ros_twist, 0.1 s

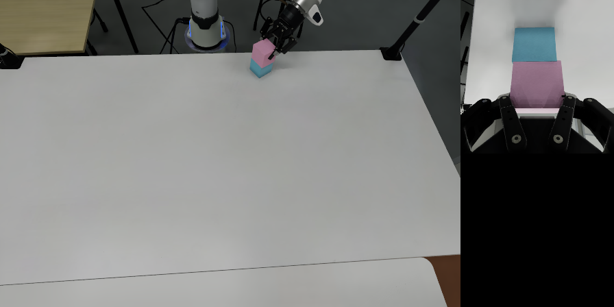R 302 242 92, 45 -58 -69, 79 61 0, 58. Camera 1020 117 753, -42 2 -91, -3 100 3

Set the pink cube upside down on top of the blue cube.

twist: {linear: {x: -0.051, y: 0.067, z: 0.084}, angular: {x: 0.00, y: 0.00, z: 0.00}}
gripper: {position: 0.089}
